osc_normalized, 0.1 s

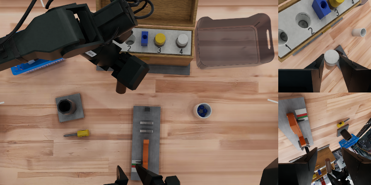R -104 27 127, 60 37 -71, -2 89 45, 44. L 137 39 156, -12 -39 -91, -57 -72 39, 26. Camera 2 1 858, 11 0 -99, 0 -100 0

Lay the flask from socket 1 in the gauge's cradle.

[0.000, 0.000, 0.000, 0.000, 0.000, 0.000, -0.11, -0.062, -0.040, -0.049, 0.041, 0.093, 0.044, 1.00]
